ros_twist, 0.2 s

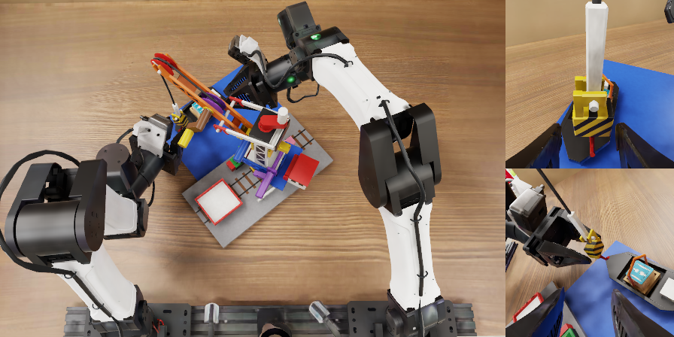R 420 73 145, -19 89 -42, 90 -2 -44, 36. L 387 188 77, 86 -44 -27, -46 -89 1, 38. Camera 29 21 890, 31 1 -95, -1 -100 -1

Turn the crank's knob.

right_twist: {linear: {x: 0.000, y: 0.000, z: 0.000}, angular: {x: 0.00, y: 0.00, z: 0.00}}
right_gripper: {position: 0.035}
left_twist: {linear: {x: -0.064, y: 0.036, z: 0.017}, angular: {x: 0.00, y: 0.00, z: 0.00}}
left_gripper: {position: 0.039}
